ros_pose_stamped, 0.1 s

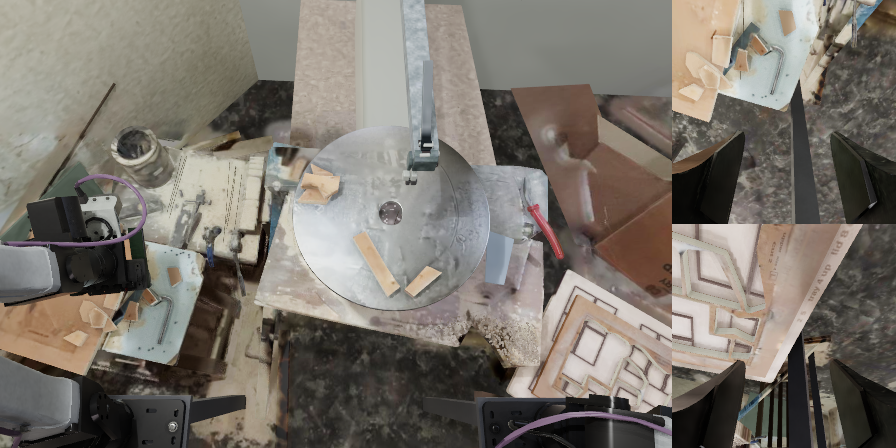R -39 -600 -251, 0 -3 -100, -97 23 -1, 70. L 232 368 -78, 35 5 -94, 11 -99 -1, 72. Camera 55 1 738, 32 0 -95, 1 -100 0
right_pose: {position: {x: -0.0386, y: -0.6003, z: -0.2509}, orientation: {x: 0.622, y: -0.783, z: 0.012, w: 0.010}}
right_gripper: {position: 0.0704}
left_pose: {position: {x: 0.2317, y: 0.3685, z: -0.0777}, orientation: {x: -0.983, y: -0.052, z: -0.178, w: 0.015}}
left_gripper: {position: 0.0720}

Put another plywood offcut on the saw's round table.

right_pose: {position: {x: -0.0385, y: -0.6000, z: -0.2510}, orientation: {x: 0.622, y: -0.783, z: 0.012, w: 0.009}}
right_gripper: {position: 0.0705}
left_pose: {position: {x: 0.2303, y: 0.4261, z: -0.1150}, orientation: {x: -0.973, y: -0.036, z: -0.229, w: 0.010}}
left_gripper: {position: 0.0713}
